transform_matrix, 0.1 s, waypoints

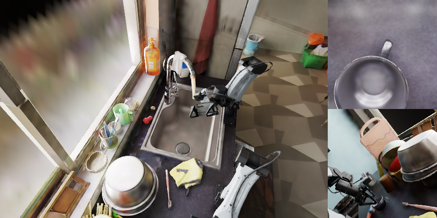R 191 -23 238, 37 91 20, 77 -19 -61, 98. L 134 488 85, 42 -3 -91, -4 -100 2, 98. Camera 184 642 982, 19 -65 -74, -96 -28 0
right matrix: 0.511 0.774 0.375 0.191 -0.380 -0.187 0.906 -0.023 0.771 -0.605 0.199 0.238; gripper: 0.098
left matrix: 0.906 -0.041 0.421 0.134 -0.031 -0.999 -0.031 0.488 0.422 0.016 -0.907 0.085; gripper: 0.098

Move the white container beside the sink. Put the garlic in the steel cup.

right matrix: 0.513 0.775 0.368 0.192 -0.377 -0.182 0.908 -0.023 0.771 -0.605 0.199 0.238
left matrix: 0.900 -0.040 0.433 0.140 -0.032 -0.999 -0.025 0.483 0.434 0.008 -0.901 0.109
